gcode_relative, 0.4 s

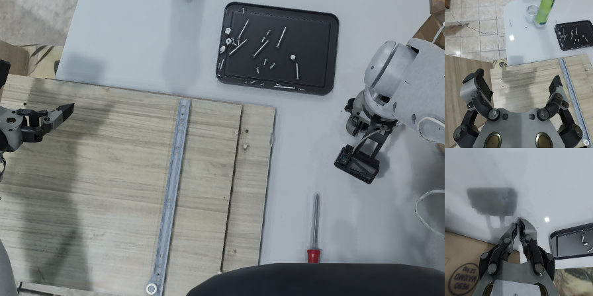R 473 -204 11, -3 2 -100, 45 89 0, 4. L 452 344 187, 78 -23 -59, -26 -97 4, 121. Camera 187 42 997, 23 1 -97, 4 -100 0

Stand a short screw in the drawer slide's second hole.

T1 G91 G1 X-5.5 Y12.1 Z29.1 A0.0 B0.0 C-10.4 S0.0
